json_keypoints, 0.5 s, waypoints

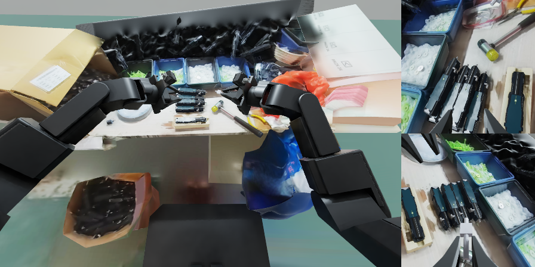R 593 -58 152, 53 75 -39, 84 -38 39, 11. L 599 107 136, 49 -67 -56, -87 -33 -36, 28. Base. Camera 219 24 532, 50 0 -87, 0 -100 0
{"right": {"points": [529.1, -147.9, 199.5, 579.7, -51.9, 146.1, 605.4, -63.6, 158.2]}, "left": {"points": [540.1, 187.3, 202.5, 577.4, 98.6, 126.9, 619.6, 114.8, 144.3]}, "base": [0.0, 0.0, 0.000]}

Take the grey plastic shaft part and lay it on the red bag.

{"right": {"points": [508.0, -163.0, 190.1, 590.7, -87.3, 145.5, 606.9, -104.1, 153.9]}, "left": {"points": [544.7, 255.8, 179.2, 606.8, 177.6, 108.1, 642.6, 209.6, 121.7]}, "base": [-0.2, 0.2, -0.001]}
